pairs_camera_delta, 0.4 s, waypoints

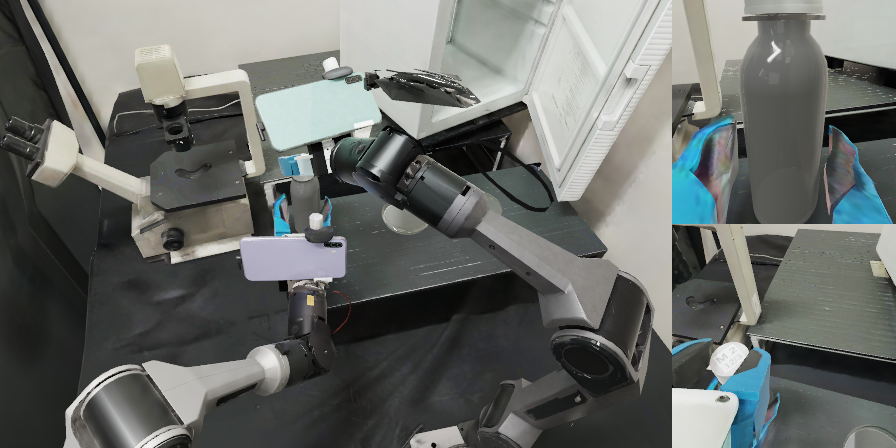R -56 -104 720, -35 -19 92, 91 -31 28, 39. L -56 -42 805, -2 -75 66, 100 -2 1, 54. Camera 776, -1 -66 -75

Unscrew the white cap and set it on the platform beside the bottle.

R: position x=+3 y=+1 z=+0 rotation rx=+0.0 ry=-5.7 rz=-7.8 grip=-11 | L: position x=+1 y=+1 z=+1 rotation rx=+0.2 ry=+10.3 rz=+11.8 grip=-11
